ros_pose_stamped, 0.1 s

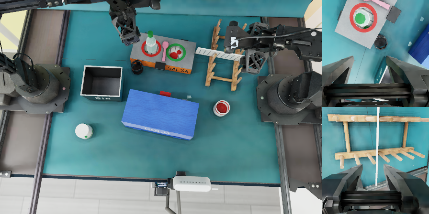R 111 -268 157, 30 11 -95, 95 -14 28, 36. L 146 110 198, 5 -20 -98, -94 -33 2, 55. Camera -277 6 836, 27 0 -96, 4 -100 1
right_pose: {position: {x: 0.1110, y: -0.2676, z: 0.1570}, orientation: {x: 0.739, y: 0.655, z: 0.148, w: 0.059}}
right_gripper: {position: 0.0365}
left_pose: {position: {x: 0.1461, y: 0.1097, z: 0.1978}, orientation: {x: 0.812, y: -0.574, z: 0.080, w: 0.069}}
left_gripper: {position: 0.0549}

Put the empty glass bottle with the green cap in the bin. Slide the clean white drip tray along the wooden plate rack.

right_pose: {position: {x: 0.1240, y: -0.2603, z: 0.1530}, orientation: {x: 0.738, y: 0.652, z: 0.163, w: 0.060}}
right_gripper: {position: 0.0362}
left_pose: {position: {x: 0.1662, y: 0.0869, z: 0.2111}, orientation: {x: 0.831, y: -0.541, z: 0.104, w: 0.073}}
left_gripper: {position: 0.0555}
